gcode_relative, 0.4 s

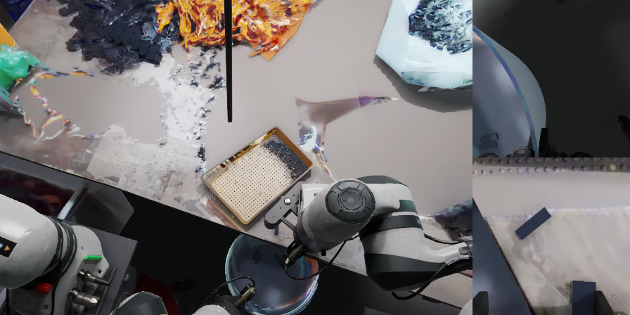R 169 -112 3, -5 5 -100, 87 -50 -6, 89. L 17 -12 -54, 29 -18 -94, -81 48 -34, 5. Camera 0 3 851, 38 10 -92, 27 -96 1

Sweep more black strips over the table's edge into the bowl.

T1 G91 G1 X-43.3 Y20.9 Z0.3 A0.1 B-0.2 C10.6 S89.2
T2 G91 G1 X-0.7 Y-0.4 Z0.7 A-0.3 B0.1 C0.4 S0.1
